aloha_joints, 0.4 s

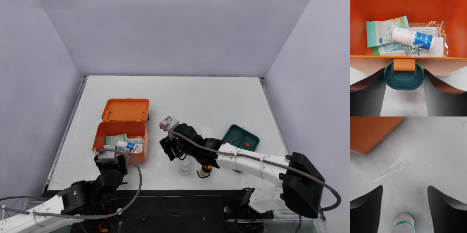R joints 55 83 52 -9 6 6, 238 9 119, 53 56 -63, 72 -69 -1, 59. L joints -62 21 15 -31 -56 -34, 186 232 106, 94 0 -33, 0 -100 2, 49. Camera -96 9 839, 56 -2 -83, -2 -100 2
[-1.088, 0.365, 0.255, -0.547, -0.982, -0.597, 0.57, 0.968, 1.451, 0.910, -0.152, 0.106, 0.109, 0.69]

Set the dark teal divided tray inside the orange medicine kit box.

[-1.092, 0.370, 0.259, -0.564, -0.986, -0.586, 0.06, 0.914, 1.257, 0.771, -0.132, 0.473, 0.311, 0.69]
